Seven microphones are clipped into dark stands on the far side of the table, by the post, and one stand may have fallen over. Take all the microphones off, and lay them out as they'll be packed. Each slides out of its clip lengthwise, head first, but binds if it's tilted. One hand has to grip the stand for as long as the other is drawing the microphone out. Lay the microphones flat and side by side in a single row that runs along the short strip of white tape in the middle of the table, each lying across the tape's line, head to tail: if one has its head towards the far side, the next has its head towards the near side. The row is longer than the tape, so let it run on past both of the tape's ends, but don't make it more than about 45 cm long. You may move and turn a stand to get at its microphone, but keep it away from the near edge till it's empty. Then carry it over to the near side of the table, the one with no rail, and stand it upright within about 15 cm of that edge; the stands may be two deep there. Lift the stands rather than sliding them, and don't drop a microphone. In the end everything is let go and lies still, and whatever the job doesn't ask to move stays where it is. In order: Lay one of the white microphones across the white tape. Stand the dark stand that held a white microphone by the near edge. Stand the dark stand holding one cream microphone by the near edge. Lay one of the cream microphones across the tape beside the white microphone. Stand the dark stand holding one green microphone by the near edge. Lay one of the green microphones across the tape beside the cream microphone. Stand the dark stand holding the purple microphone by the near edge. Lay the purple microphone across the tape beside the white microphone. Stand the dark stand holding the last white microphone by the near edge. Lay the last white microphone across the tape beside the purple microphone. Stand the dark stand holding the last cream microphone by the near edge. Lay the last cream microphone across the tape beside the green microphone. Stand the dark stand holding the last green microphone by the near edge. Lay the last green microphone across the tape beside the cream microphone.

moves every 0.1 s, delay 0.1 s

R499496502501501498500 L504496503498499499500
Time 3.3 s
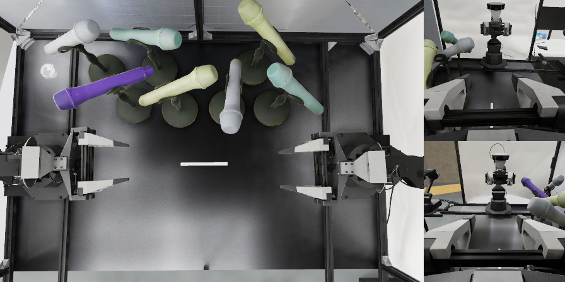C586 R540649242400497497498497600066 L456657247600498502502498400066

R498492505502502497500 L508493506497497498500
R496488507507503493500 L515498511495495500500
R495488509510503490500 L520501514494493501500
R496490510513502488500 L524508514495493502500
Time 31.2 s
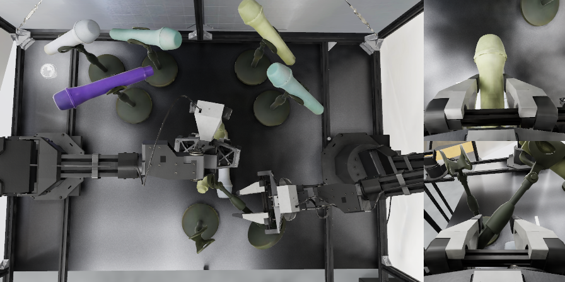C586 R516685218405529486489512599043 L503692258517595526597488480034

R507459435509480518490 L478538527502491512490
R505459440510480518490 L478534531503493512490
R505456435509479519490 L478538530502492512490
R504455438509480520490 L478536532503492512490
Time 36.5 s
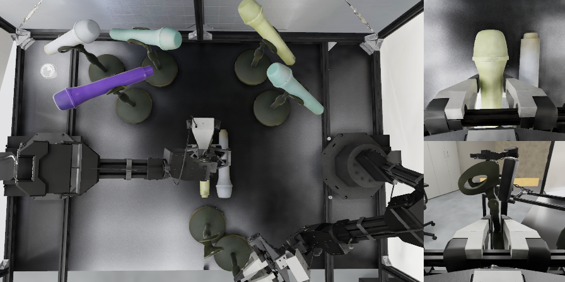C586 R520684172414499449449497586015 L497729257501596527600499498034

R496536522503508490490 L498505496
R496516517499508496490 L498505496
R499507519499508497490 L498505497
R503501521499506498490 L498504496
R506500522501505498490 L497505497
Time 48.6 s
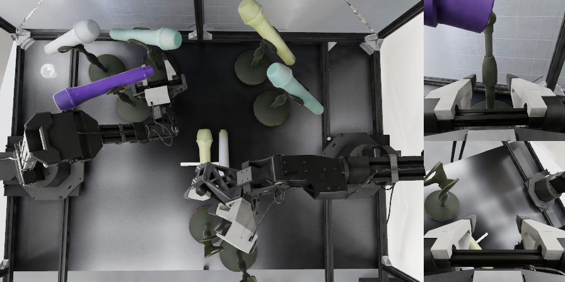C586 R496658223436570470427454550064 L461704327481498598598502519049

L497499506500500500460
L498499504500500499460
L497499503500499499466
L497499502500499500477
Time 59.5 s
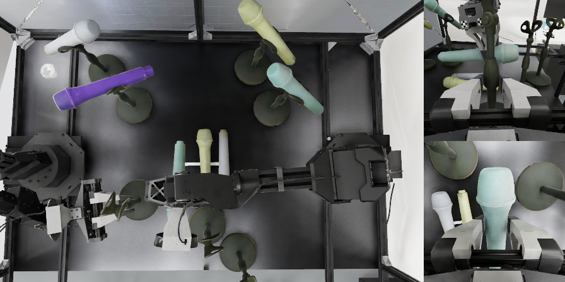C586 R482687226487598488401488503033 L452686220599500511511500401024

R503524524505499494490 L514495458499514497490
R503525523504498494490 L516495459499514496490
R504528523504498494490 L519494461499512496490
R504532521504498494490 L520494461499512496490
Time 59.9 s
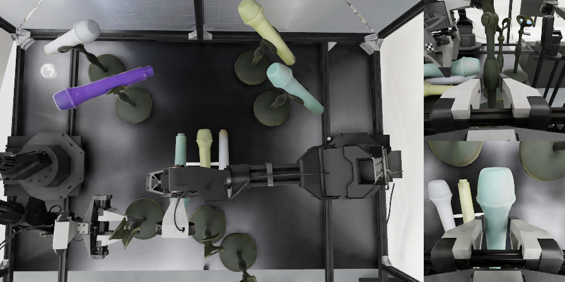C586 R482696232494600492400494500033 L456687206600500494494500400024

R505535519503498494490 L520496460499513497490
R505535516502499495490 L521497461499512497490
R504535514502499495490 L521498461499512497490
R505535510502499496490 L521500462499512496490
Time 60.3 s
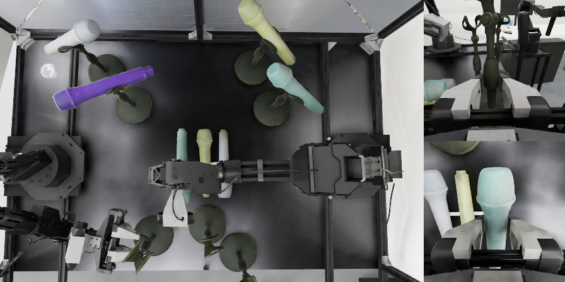C586 R482707236500600494400500498033 L462689193598501480480501402024

R505534507 L521502463498511496490
R504531505 L518506469498509496490
R504529504 L515508476498507495490
R505519505 L510501485498504495490
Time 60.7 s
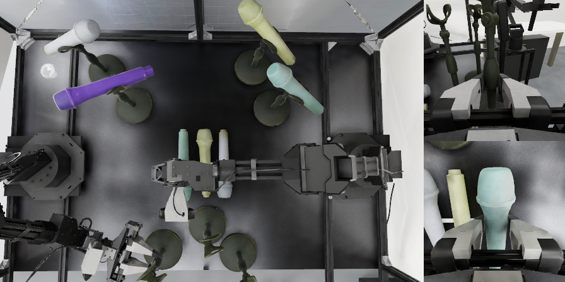C586 R483718236501600495400501498033 L467695182595501468468501405024

R503513504 L506500493498502496490
R503510504 L503501497497501496490
R502509504 L503503498498500496490
R502508505500500499490 L503500499498500496490
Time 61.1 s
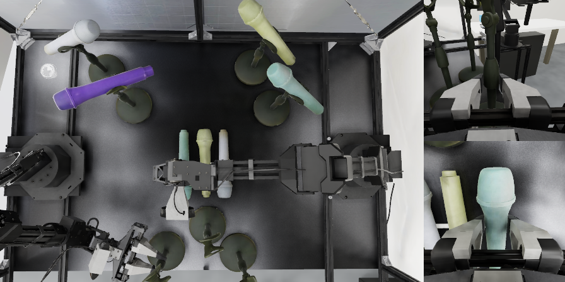C586 R482722236501600495400501498033 L468701180594501465465502406024

R502507505 L503498498498500497490
R502505505 L503495498497501497490
R503506505 L503495498497500496490
R503506505 L503498498498500497490
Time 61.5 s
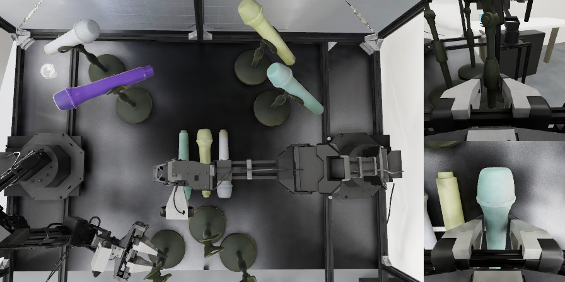C586 R482725236501600495400501498033 L468704180594501465465502406024

R503505506501499500490 L502500499
R504505506 L501501499
R503503505
R504501505
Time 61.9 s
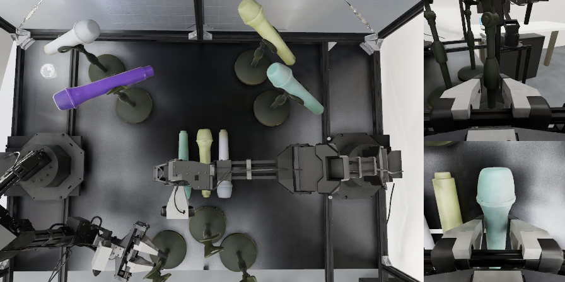C586 R482726236500600495400500498033 L469704179594498465465502406024

R503500505
R503500504
R504500504
R503500504
R503500505
R503500505
R503500505
R503500504
R502499504
R503500504
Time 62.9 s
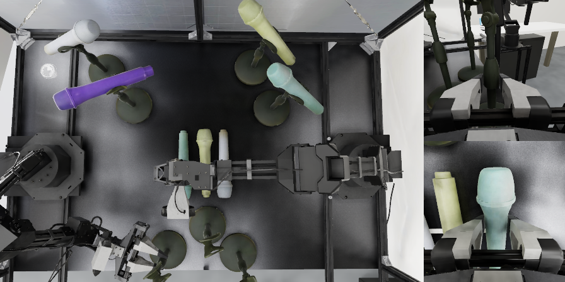C586 R482726236500600495400500497033 L469704179594498465465502406024

R502500504
R501500503
R500500502
R501500503
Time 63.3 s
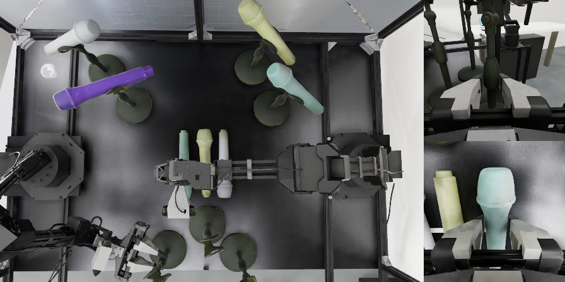C586 R482726237501600495400501497033 L469704179594498465465502406024

R500500502
R501500502
hold
L501499499
hold
hold
R499500502
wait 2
R500500501500500500516 L501499499499500500524
R500500501500500500516 L501500499500500500524
R500500500499501500514 L501498499499501500519
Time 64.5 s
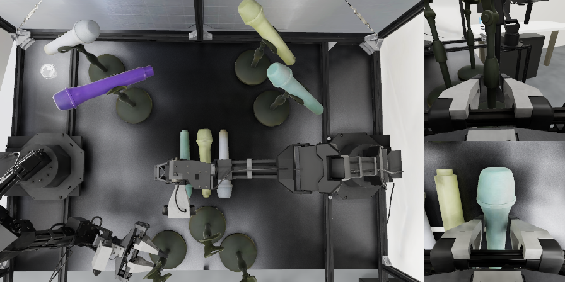C586 R483726238501600496400501497040 L469705179594499465465502406036

R498499496 L501495499
R498499493 L502495500
R499499493 L502495501
R498499495 L501496501
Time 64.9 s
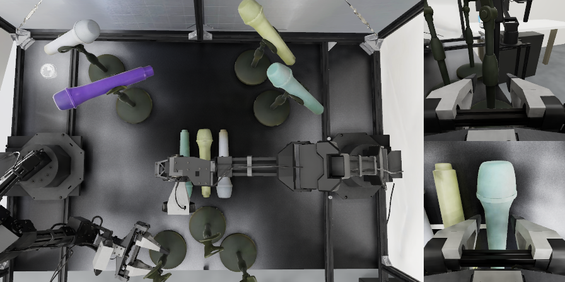C586 R483727239502600495400502499048 L469706179593499464464502407047

R497492495 L495495504
R496486497500499501500 L488496506500499499500
R495483498 L479498509
R495482499 L472498508
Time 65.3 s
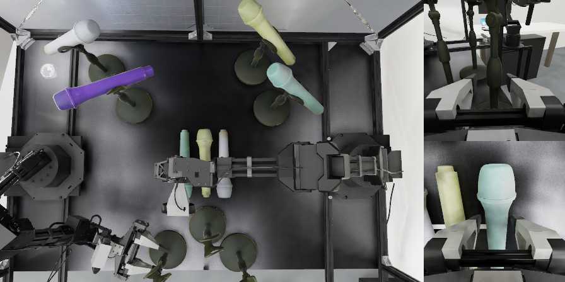C586 R483725238502600495400502498048 L468704181594498466466501406047

R496479499 L466497511
R496475500 L464497516
R496471500500500503500 L470498524502501500500
R496468500500500503500 L478497531
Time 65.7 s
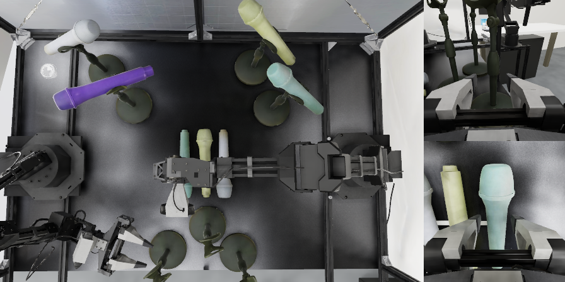C586 R483722238503600495400503498048 L457702185594497465465501406047

R496467500500501503500 L492500539501501501519
R496466499501500503500 L501502542499501502519
R497469501501501503500 L505504542498500503511
R497470500500501503500 L503505535498501504500
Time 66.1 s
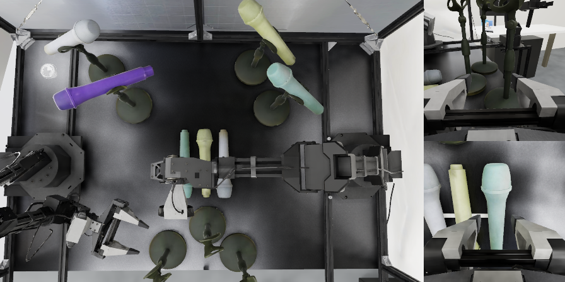C586 R483714238503600495400503498048 L455701197593497464464499407064

R497472500500501503500 L500505528497502504500
R498471505499503504517 L499507531494503507500
R499470508498504505517 L499508535491503510500
R498471512498506507509 L500506539490503512500
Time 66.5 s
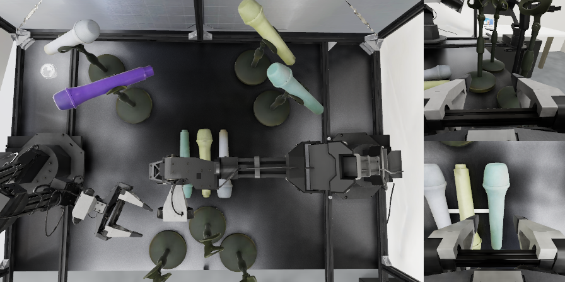C586 R483707238501600495400501498059 L457701208593499463463490408065

R498475517498507508500 L500505538489503512500
R497478519498507508500 L504502535494503509500
R497480518498507508500 L508500532498503507500
R497479517498507508500 L502503532502502507500
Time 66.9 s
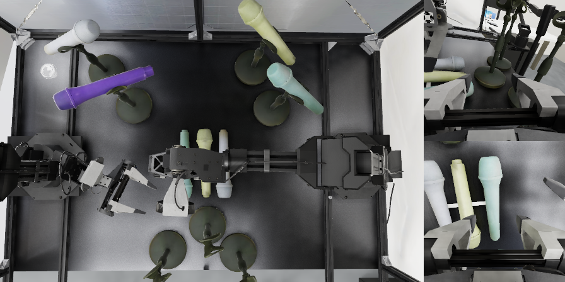C586 R482701242493599492400493504064 L459700223592504461463476410065

R498479518499507508500 L497507534505502507500
R498479518499507509500 L485515530505501509500
R498479518499507509500 L475522524504501510500
R498480517498507509500 L470524518502502511500
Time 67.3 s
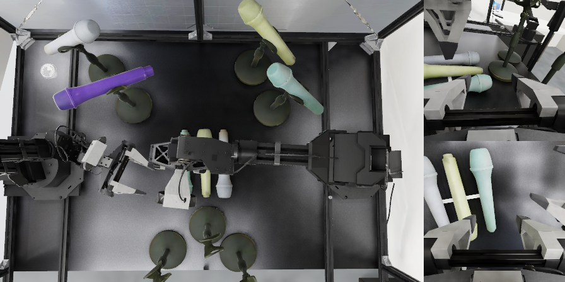C586 R481696247484598492402484510064 L458702235591513461464477410065

R499481518498507508500 L468519517500502508500
R500481519498508508500 L467514517498501505500
R500479520498508509500 L470508522496499502500
R501478521498507509500 L474503527496498499500
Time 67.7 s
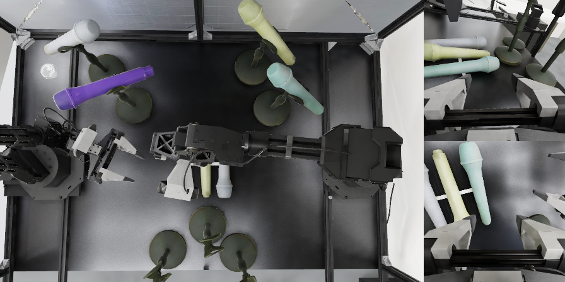C586 R481691252474596491404476517064 L448707244590519461465476409065

R502480520499507509500 L480499530498497497500
R503481519499506508500 L485497532500496495500
R503480517499506509500 L486497532501495495500
R504481518499506509500 L486498533501495495500
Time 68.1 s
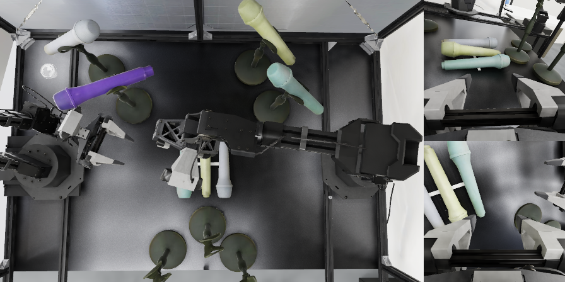C586 R481685257465593492409467524064 L442706256593515466469477408065

R504479519499506510500 L486498535503494495500
R505479519499506510500 L486498534504494496500
R506479519499507509500 L486498533505494497500
R506478518499507509500 L486498535505493497500
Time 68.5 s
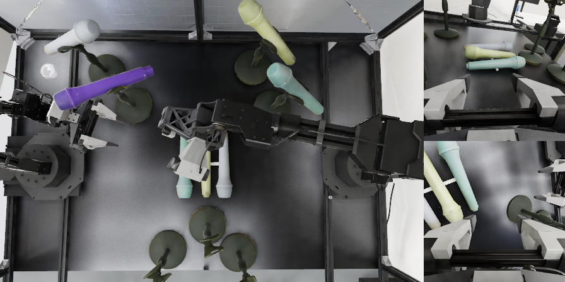C586 R483680263455589494414458530064 L437705269596511474476484404065

R507478518499507509500 L485498534506493498500
R507478518499507509500 L484498534506493498500
R505485514499505507500 L489500522504495499500
R504487512499505506500 L490500518503496499500
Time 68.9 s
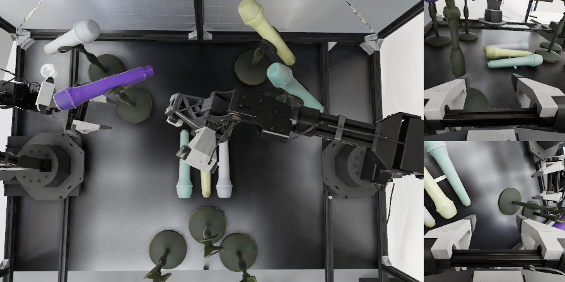C586 R485673267446584496421450536064 L432704282598511483484493402065

R504488511499505505500 L490500518503496500500
R504486511499505505500 L490500519503496500500
R504489510499504504500 L492500514502497500500
R503490509499504504500 L494500511502497500500
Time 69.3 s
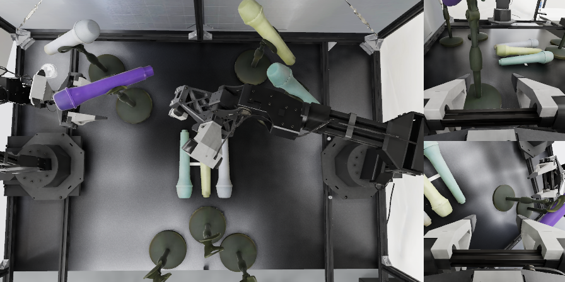C586 R486669270441581498425446539064 L429703288599512488488498401065

R502490509500504504500 L494500510501497500500
R502492508500503503500 L494501509501497500500
R502492507500503503500 L495501508
R502492508499503503500 L496501507500498500500
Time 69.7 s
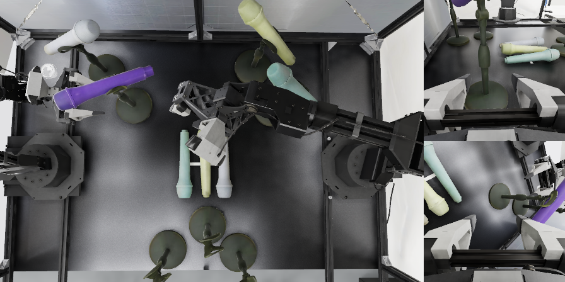C586 R487666271438579500428443540064 L427703292599513491491501400065

R502493507499503503500 L495501507500497500500
R502492508500503503500 L495501507
R501495507500503502500 L497501505
R500496504 L499501502
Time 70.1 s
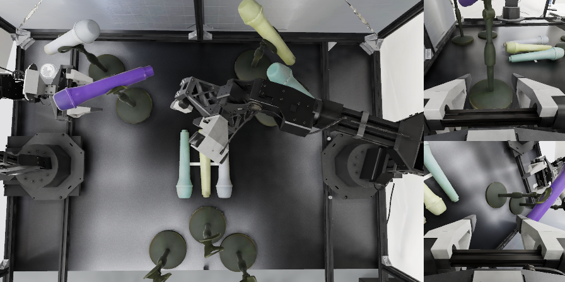C586 R487664273436577501430442541064 L425703294599513493493502400065

R501499504
R500499504
R500499503
R500499504
R501500503
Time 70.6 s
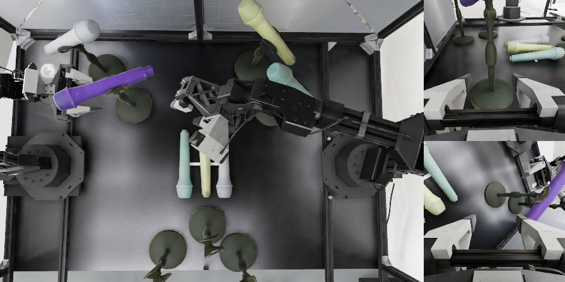C586 R487664273436577501431441542064 L425703295599513494493502400065

R500500503
R501500502
hold
hold
